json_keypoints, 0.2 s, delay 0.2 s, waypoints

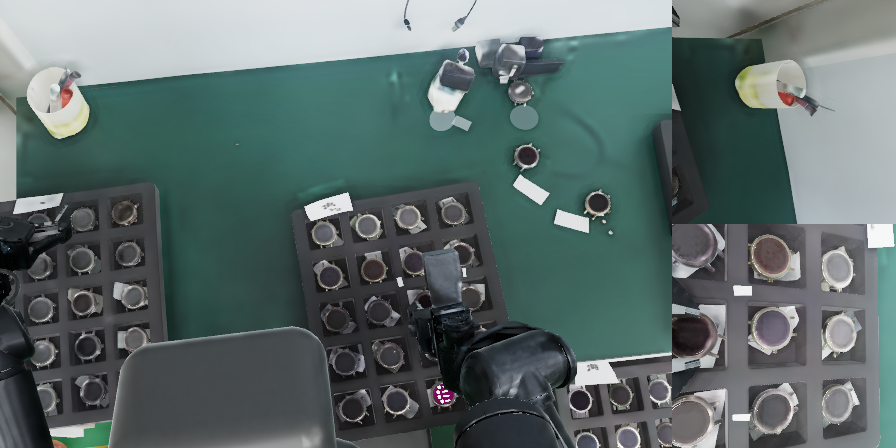R 249 -248 29, 44 2 -90, 5 -100 0, 32. L 455 330 135, 78 -22 -59, -26 -97 1, 107. Camera 68 -80 1245, 27 -3 -96, -10 -99 0
{"right": {"points": [196.9, -250.7, 136.5, 247.9, -221.6, 28.7, 250.7, -273.8, 28.6]}, "left": {"points": [361.1, 355.8, 205.4, 438.2, 268.7, 135.4, 471.3, 390.9, 134.4]}}

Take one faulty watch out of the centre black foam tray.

{"right": {"points": [197.8, -247.5, 136.3, 248.7, -214.4, 28.1, 251.8, -277.4, 28.7]}}
